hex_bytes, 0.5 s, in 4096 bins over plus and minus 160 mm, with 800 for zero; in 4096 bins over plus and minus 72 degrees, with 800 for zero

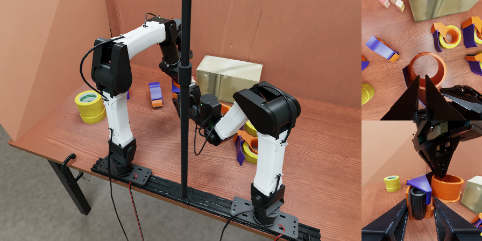R -7 538 722, -58 3 81, 81 -2 59, 41. L -11 496 806, 20 95 24, 82 -2 -57, 9. Camera 733, 0 67 74, 100 0 0

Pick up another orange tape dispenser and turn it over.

8057E07FE806804802FFF6F66AA7DA7FA80680AEA9
